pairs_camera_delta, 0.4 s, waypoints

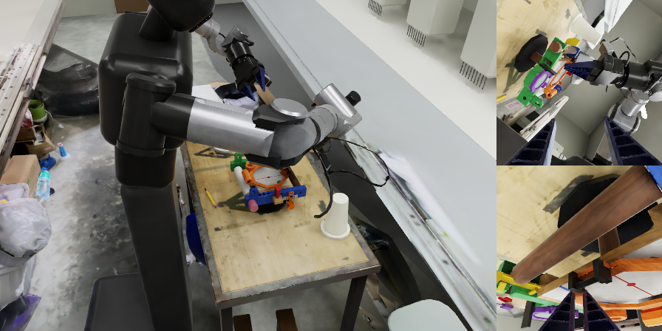R 89 -1 1286, -43 53 73, -49 54 -68, 10. L 35 -240 1446, 36 79 -50, 65 -60 -47, 47. Camera 905, 0 -79 -62

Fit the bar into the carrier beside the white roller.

R: position x=+0 y=+0 z=+0 rotation rx=+0.0 ry=+0.0 rz=+0.0 grip=-10 | L: position x=-29 y=-5 z=+19 rotation rx=-15.0 ry=-27.0 rz=+11.0 grip=-1
